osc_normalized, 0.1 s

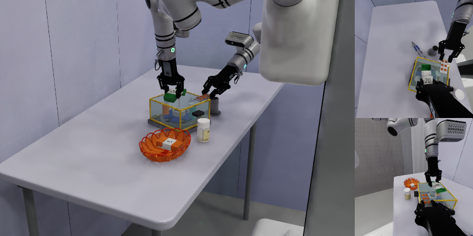R 261 -79 104, 35 82 -45, 92 -39 0, 29. L 360 0 115, -2 -26 -96, -99 13 -2, 36. Camera -151 1232 592, 34 -85 -39, -93 -37 1

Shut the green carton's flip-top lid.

[-0.004, -0.002, 0.060, -0.004, 0.006, 0.000, 0.25, -0.009, 0.003, 0.054, 0.000, 0.000, 0.000, 0.08]
